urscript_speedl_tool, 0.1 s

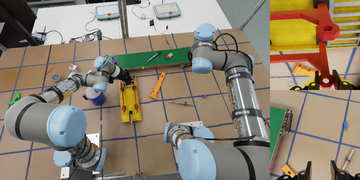R 349 714 486, 23 97 10, 37 1 -93, 35. L -44 885 482, 52 85 6, -11 -1 99, 26. Camera 1019, -2 91 42, 100 2 0

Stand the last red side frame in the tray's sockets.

speedl(in_tool([0.000, 0.000, 0.000, 0.00, 0.00, 0.00]), a=5) # right
rq_move(157) # right
speedl(in_tool([0.004, 0.000, 0.007, 0.00, 0.00, 0.00]), a=5) # left
rq_move(255) # left
